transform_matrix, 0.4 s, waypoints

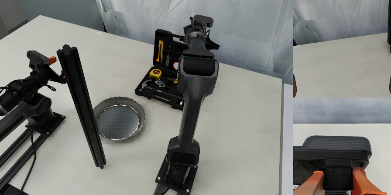R 495 -215 230, 70 -6 -71, -6 -100 2, 28. L 164 276 209, 97 -15 -18, -16 -98 -7, 100. Camera -360 -310 797, 62 25 -74, 39 -92 2
right matrix: 0.710 -0.064 0.701 0.495 -0.031 -0.998 -0.059 -0.215 0.704 0.021 -0.710 0.230; gripper: 0.028
left matrix: 0.170 -0.161 0.972 0.164 -0.097 -0.984 -0.146 0.276 0.981 -0.070 -0.183 0.209; gripper: 0.100

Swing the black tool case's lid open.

right matrix: 0.640 -0.047 0.767 0.557 -0.020 -0.999 -0.045 -0.219 0.768 0.013 -0.641 0.222; gripper: 0.024
